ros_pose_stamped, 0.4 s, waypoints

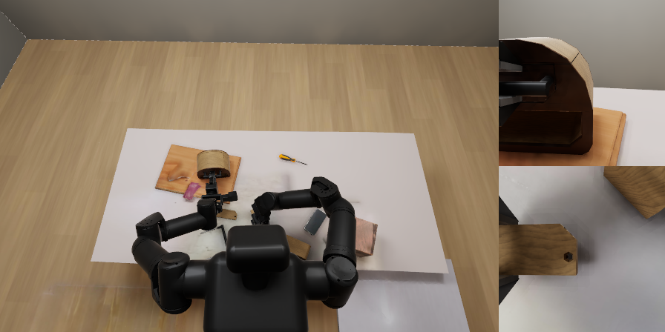R 272 -26 41, -1 0 -100, -40 92 0, 48. L 498 223 130, 95 8 -31, -31 -3 -95, 25. Camera 6 3 1375, 40 2 -92, 1 -100 -2
right_pose: {position: {x: 0.2723, y: -0.0264, z: 0.0415}, orientation: {x: 0.202, y: -0.979, z: -0.002, w: 0.004}}
right_gripper: {position: 0.0479}
left_pose: {position: {x: 0.4976, y: 0.2234, z: 0.1303}, orientation: {x: -0.597, y: 0.548, z: -0.398, w: 0.431}}
left_gripper: {position: 0.0250}

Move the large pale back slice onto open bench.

right_pose: {position: {x: 0.3021, y: -0.0337, z: 0.0233}, orientation: {x: 0.157, y: -0.988, z: -0.001, w: 0.002}}
right_gripper: {position: 0.0342}
left_gripper: {position: 0.0248}
